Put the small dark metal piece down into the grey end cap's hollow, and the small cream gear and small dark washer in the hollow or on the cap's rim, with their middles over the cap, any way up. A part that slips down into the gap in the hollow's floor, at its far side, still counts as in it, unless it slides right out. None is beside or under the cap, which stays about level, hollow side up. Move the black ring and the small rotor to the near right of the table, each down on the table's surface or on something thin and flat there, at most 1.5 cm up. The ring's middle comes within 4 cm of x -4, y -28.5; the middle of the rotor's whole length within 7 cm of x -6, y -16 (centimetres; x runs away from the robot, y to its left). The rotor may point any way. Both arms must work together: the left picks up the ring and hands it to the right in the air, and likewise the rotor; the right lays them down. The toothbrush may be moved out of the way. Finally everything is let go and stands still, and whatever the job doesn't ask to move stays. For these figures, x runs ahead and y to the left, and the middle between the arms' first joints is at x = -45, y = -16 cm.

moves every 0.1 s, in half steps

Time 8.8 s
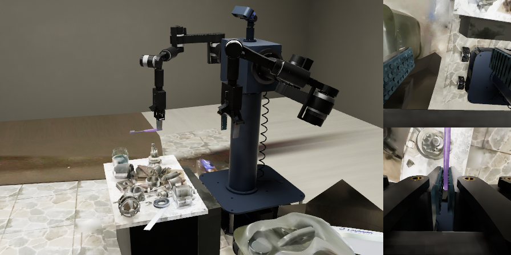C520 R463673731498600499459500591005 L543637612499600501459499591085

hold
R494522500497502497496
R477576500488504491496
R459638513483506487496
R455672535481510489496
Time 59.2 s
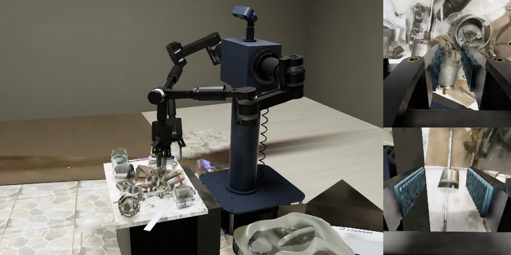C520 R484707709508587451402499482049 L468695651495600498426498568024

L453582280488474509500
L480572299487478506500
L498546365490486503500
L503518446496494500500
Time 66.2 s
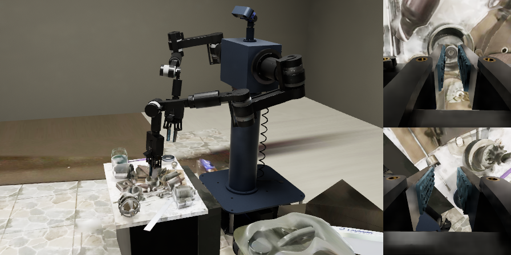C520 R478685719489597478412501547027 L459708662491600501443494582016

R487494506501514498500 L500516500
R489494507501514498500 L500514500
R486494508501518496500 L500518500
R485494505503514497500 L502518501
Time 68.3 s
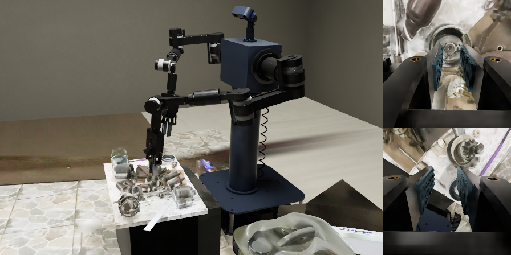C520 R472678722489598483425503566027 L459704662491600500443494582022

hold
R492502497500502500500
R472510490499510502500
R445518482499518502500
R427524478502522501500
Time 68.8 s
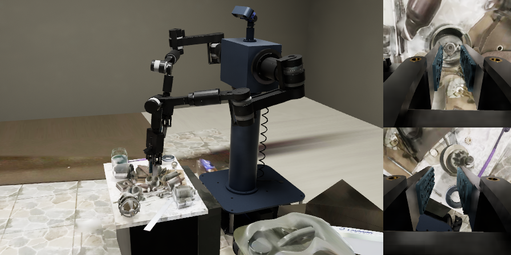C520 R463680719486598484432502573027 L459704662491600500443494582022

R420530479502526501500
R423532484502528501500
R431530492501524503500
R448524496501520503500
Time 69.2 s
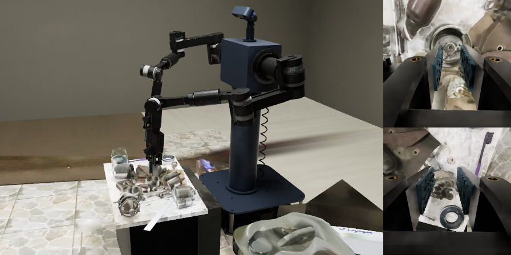C520 R449686717483598488445501583027 L459704662491600500443494582022

R468516499502512501500
R490508498
hold
hold
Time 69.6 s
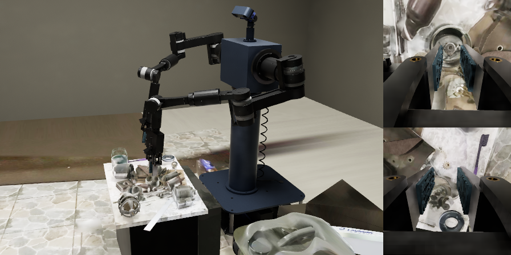C520 R445688717482598489450500587027 L459704662491600500443494582022

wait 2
R497512497
R487546489
R482582485
R486602486
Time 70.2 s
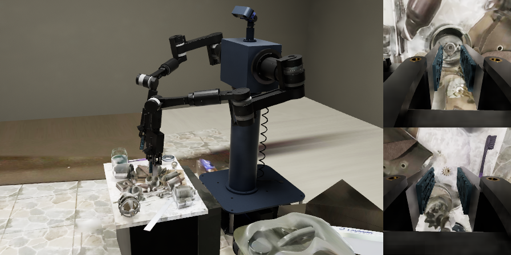C520 R442697715482598489450500587027 L459704662491600500443494582022

R492596493
R499566497
R503528499
R502506501
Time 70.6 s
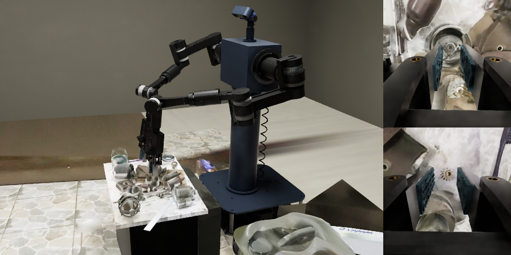C520 R441711714482598490450500587027 L459704662491600500443494582022

hold
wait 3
R498504499500502500500 L501498496
R498508499500504500500 L505496493
R497510501 L505496493
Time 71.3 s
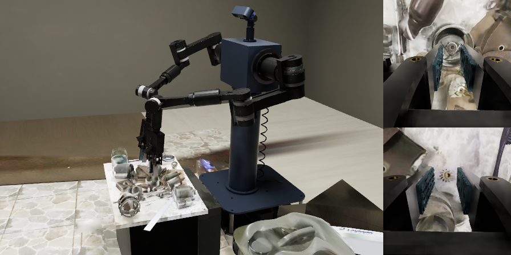C520 R441711714482598490451500587027 L460703661491600500443494582022

R498510499500504500500 L505496493
R498508499 L505496493
R500506500500504500500 L504498495
R500506500 L503498497499502497500
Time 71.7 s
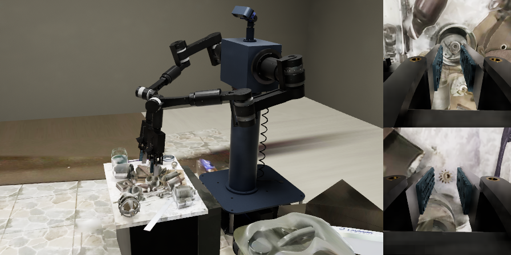C520 R441713714481598490453500588027 L461703660491600500443495582022

R498506499 L503498497
R498504499 L503498497
R500504500500502500500 L503498497
R500504500 L501498496
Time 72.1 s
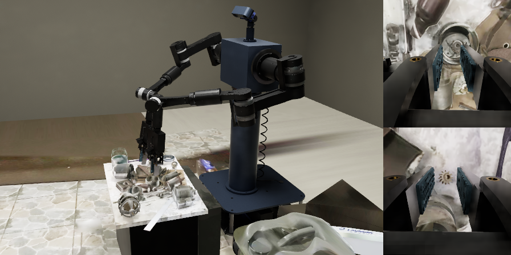C520 R440714714481598490454500589027 L462702659492600500444495583022

R498504499500504500500 L501498496
R498506499 L503498497
R500506500 L503498497
R500504500 L501496496
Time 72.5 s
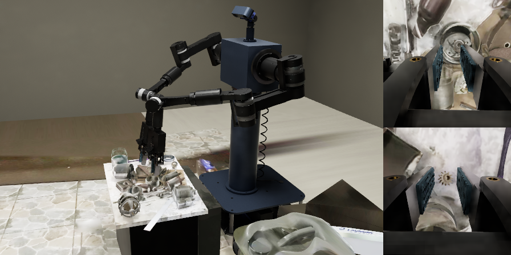C520 R440715714481598491456500590027 L462702659492600500444495583022

R497504501500502500500 L501496496
R498504499 L504498495
R500506500500502500500 L504498495
hold
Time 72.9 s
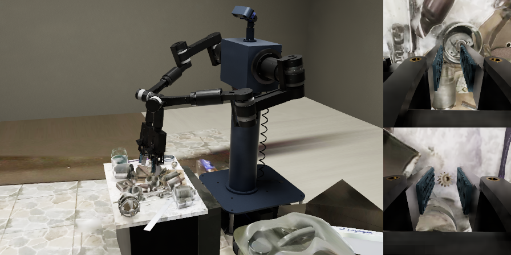C520 R440716714481598491457500590027 L463701658492600500444495583022

hold
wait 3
R500506500 L507496492501502498500
R499512497 L512490485
R501508498 L509492488
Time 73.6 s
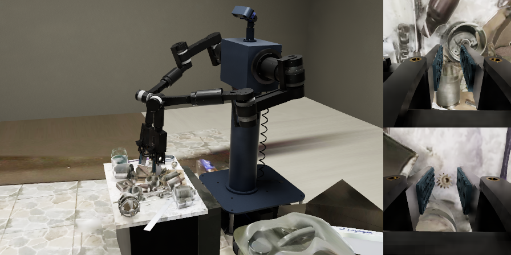C520 R440717714481598491457500591027 L464700656493600500444496583022

R503504499 L508494490499502497500
R500504500 L510492489
R501504498 L509492488
R501502498500500500483 L505496493
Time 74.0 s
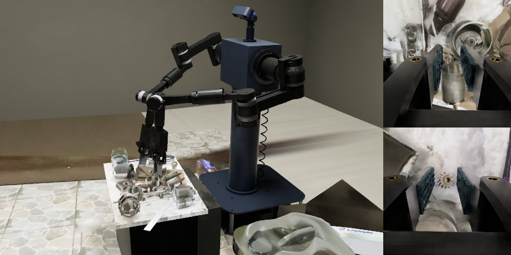C520 R440718714481598491458500591025 L466699654494600500445497584022

R500500500500500500483
R498500499500500500488
R500500500500500500492
R500500500500500500492
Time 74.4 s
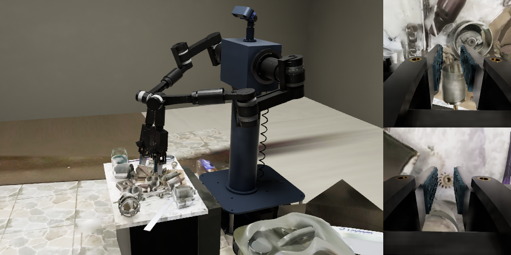C520 R440718713481598491457500590019 L466699654494600500445497584022

R500500500500500500492
R502494501 L504498495500502500500
R502488501 L508494490
R501486503 L508494490501502498500
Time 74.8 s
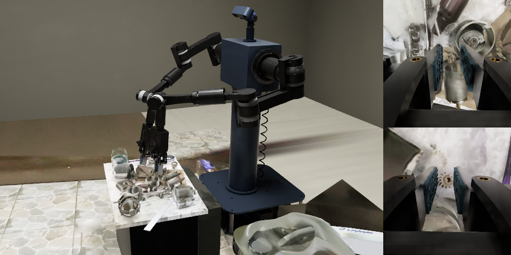C520 R441717713481598491457500590019 L467698653494600500446497584022

R502486501 L507494492
R501482503 L504488495
R503476503 L501480498
R503472503 L498478499
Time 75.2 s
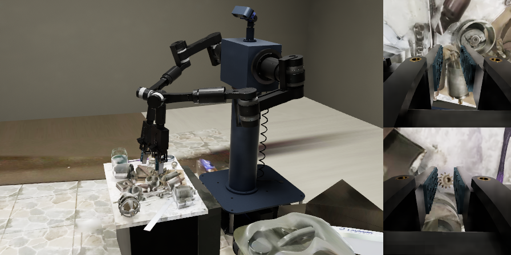C520 R442713714481598491457500590019 L468695652495600500446497584022

R503472503 L498478499
R501484503 L500488500
R499496502
hold
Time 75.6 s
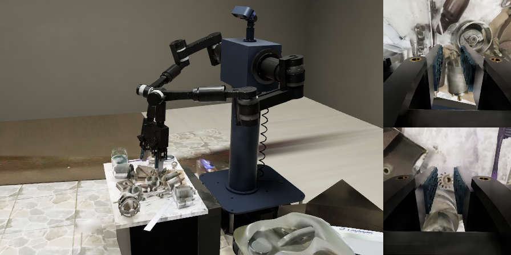C520 R442710714481598491457500590019 L468693652495600500446497584022

hold
R510460467497490503490
R532386414488474509490
R539370406488470510490
R521432454493486506490
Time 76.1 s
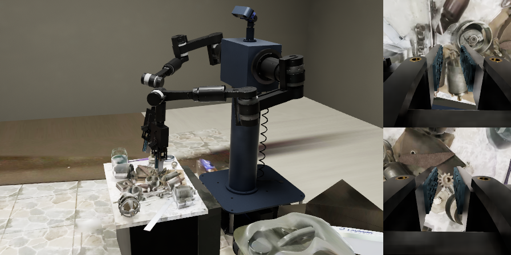C520 R448692700478596482444503583019 L468693652495600500446497584022

R503484492
hold
hold
hold
R502506490499494502490
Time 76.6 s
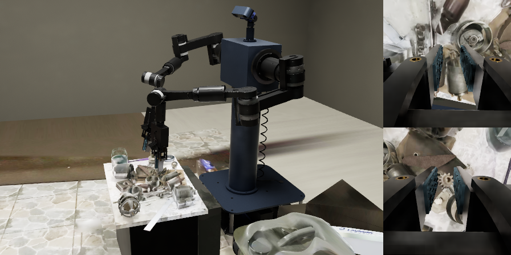C520 R447691700478596481443503582019 L468693652495600500446497584022

R509518463494480504490
R520532428486464508490
R531540405481454512490
R539540395477450517490
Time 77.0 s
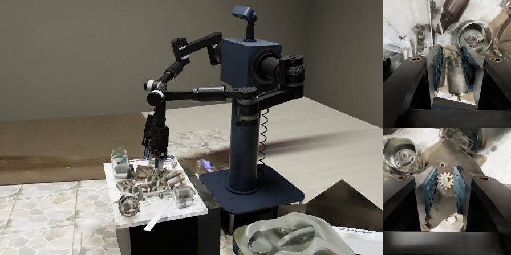C520 R452697684478591465422505562019 L468693652495600500446497584022

R544534397476450519490
R545526408478454520490
R537516428483466517490
R526508458490480511490
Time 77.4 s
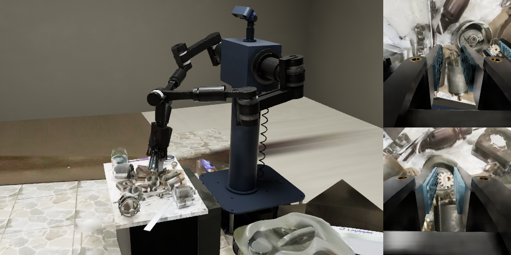C520 R459702667480582447407501537019 L468693652495600500446497584022

R513502483494492504490
hold
hold
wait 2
R497508497 L507498492
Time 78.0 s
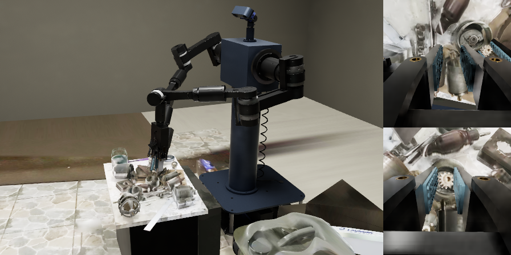C520 R460702665480581444406500534019 L468693652495600500446497584022

R496516494 L512496485499502497500
R498520493 L516496480
R501518492 L515496482499502497500
R498518493 L516496480
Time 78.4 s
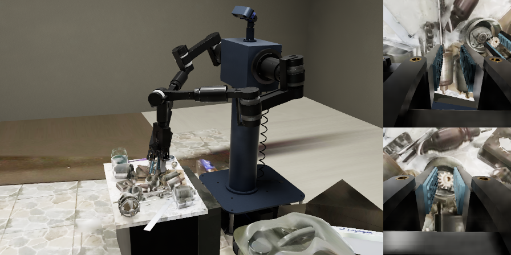C520 R459706664480581444406500534019 L471692648497600500447499585022

R498520493 L515496482501502498500
R500512496 L509498488
R501510492 L509498488499502497500
R497514490 L511498487
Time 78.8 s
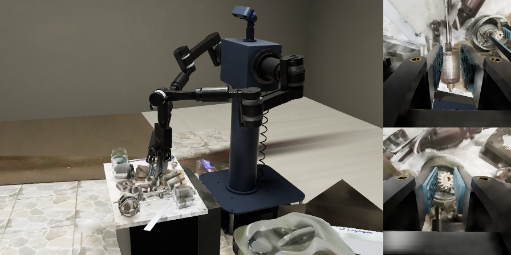C520 R459709663480581444406500534019 L474692646498600500449499586022

R499512491 L510498491
R501504496501500498514 L504498495
R503500499500500500506
hold
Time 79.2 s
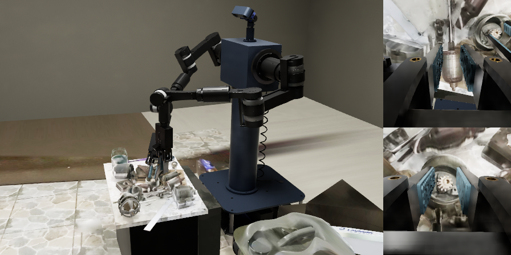C520 R459710662480581444406500533026 L474691645498600500449500586022

hold
hold
hold
R501496503 L504500495501502498500
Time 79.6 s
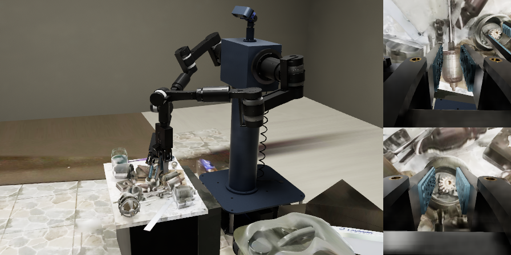C520 R459709662480581444406500533025 L475691645498600499449500586022

R502490507 L508498490
R501488509 L509498488
R499490508 L507498492
R500484504 L503490497
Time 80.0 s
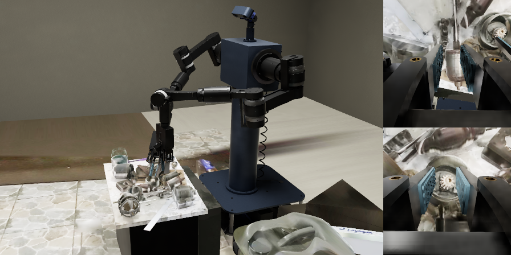C520 R460707663480581444406500533025 L476691643499600500450500586022

R500476504 L501482498
R499472504 L500478500
R499472504 L500478500
R499484502 L500488500
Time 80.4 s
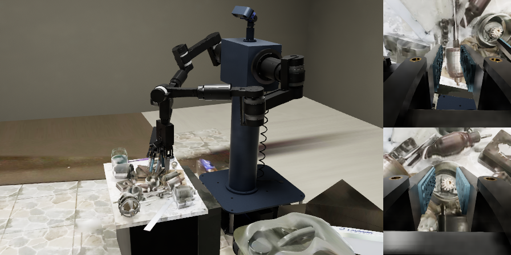C520 R460702663480581444406500533025 L476687643499600500450500586022

R497496501
hold
hold
R499492508503502497500
R500468534512508491500
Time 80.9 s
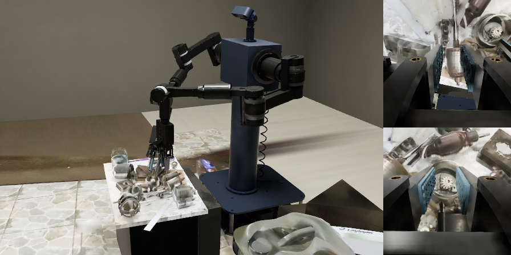C520 R460700666481582447406501535025 L476687643499600500450500586022

R501442566519514488500
R502422594526516488500
R502416610528518489500
R503424603525516494500
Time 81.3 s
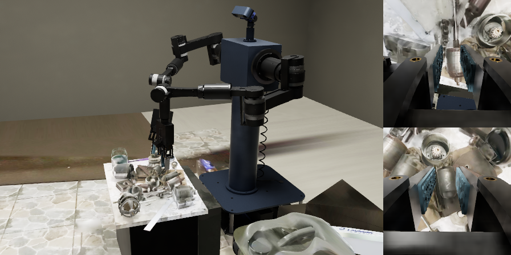C520 R462685685483592465412502547025 L476687643499600500450500586022

R499448572518510498500
R500478530506504500500
R498496506
hold
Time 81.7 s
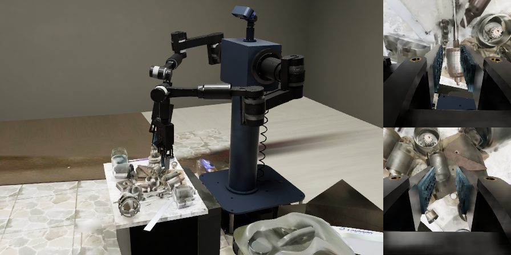C520 R462681691483594470413499549025 L476687643499600500450500586022

hold
hold
hold
hold
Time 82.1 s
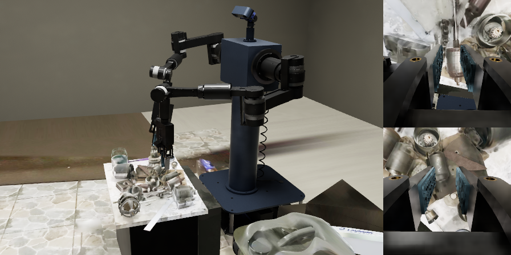C520 R462681691482594470413499549025 L476687643499600500450500586022

hold
hold
hold
hold
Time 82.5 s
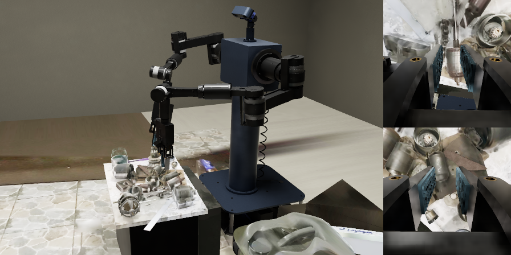C520 R462681691482594470413499549025 L476687643499600500450500586022

hold
hold
hold
hold
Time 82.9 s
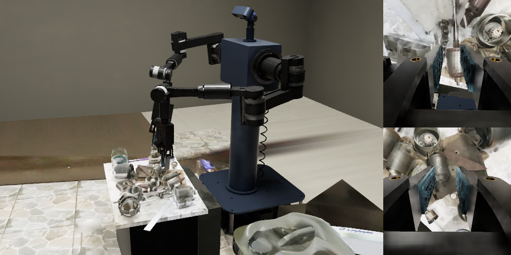C520 R462681691482594470413499549025 L476687643499600500450500586022

done
